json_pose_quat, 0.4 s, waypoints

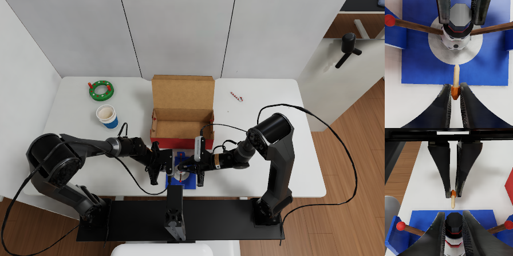R 151 0 78, 1 91 -41, 100 -1 0, 15. L 152 71 56, 0 -38 -93, -100 -3 2, 8. Camera -143 -25 933, 48 -2 -88, -1 -100 1
{"right": {"position": [0.151, 0.000, 0.078], "rotation": [0.382, -0.596, -0.591, -0.388], "gripper": 0.015}, "left": {"position": [0.152, 0.071, 0.056], "rotation": [0.139, 0.705, -0.682, 0.132], "gripper": 0.008}}

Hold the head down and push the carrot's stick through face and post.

{"right": {"position": [0.152, -0.004, 0.070], "rotation": [0.374, -0.604, -0.596, -0.375], "gripper": 0.009}, "left": {"position": [0.152, 0.059, 0.057], "rotation": [0.145, 0.719, -0.665, 0.143], "gripper": 0.003}}
